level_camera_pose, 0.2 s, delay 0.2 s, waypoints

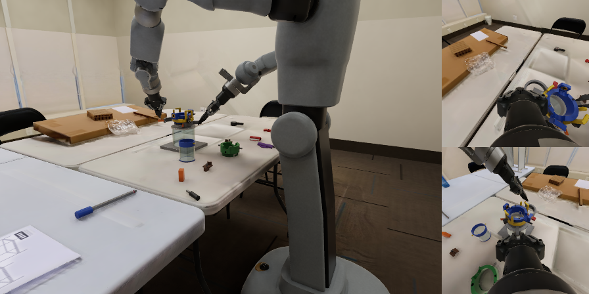R -95 256 1225, -70 71 -3, -4 0 100, 12. L -277 241 1276, 1 76 64, 100 0 -1, 0. Camera 371, 0 29 96, 100 0 0
R476564556430571497496500600012 L431560569501576564600500499000

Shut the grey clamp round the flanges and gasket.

R476564556430571497496500600000 L431564570500577564600500500000
